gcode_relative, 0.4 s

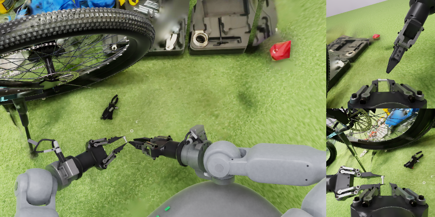R 407 -61 212, 70 48 -53, 4 -77 -64, 20. L 431 -38 202, 0 -86 -50, -97 13 -22, 19. Camera 159 18 1390, 23 -17 -96, -60 -80 0

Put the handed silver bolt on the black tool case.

T1 G91 G1 X5.1 Y3.8 Z-3.2 A0.0 B0.0 C0.0 S20.6
T2 G91 G1 X0.0 Y0.0 Z0.0 A0.0 B0.0 C0.0 S9.1
